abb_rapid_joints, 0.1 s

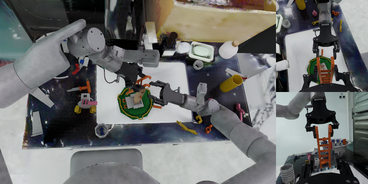R joints 53 66 -99 -82 102 -50 72, 376 -166 156, 21 94 27, 98 -21 -3, 45. L joints -83 23 75 -88 -44 43 -57, 391 -111 215, -12 -68 -73, -98 18 0, 36. Camera 138 10 881, 30 -15 -94, -5 -99 15
T_ROB_R: MoveAbsJ [52.8,66.0,-99.2,-81.6,101.5,-49.8,72.0], vmax, fine, tool0;
T_ROB_R: g_MoveTo 45.2;
T_ROB_L: MoveAbsJ [-82.6,22.9,75.3,-88.0,-44.4,43.5,-56.7], vmax, fine, tool0;
T_ROB_L: g_MoveTo 36.4;

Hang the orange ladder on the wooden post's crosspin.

T_ROB_R: MoveAbsJ [55.3,67.8,-100.3,-82.2,100.4,-40.7,70.1], vmax, fine, tool0;
T_ROB_R: g_MoveTo 44.8;
T_ROB_L: MoveAbsJ [-76.3,24.4,73.1,-93.2,-46.3,48.6,-45.3], vmax, fine, tool0;
T_ROB_L: g_MoveTo 0.0;
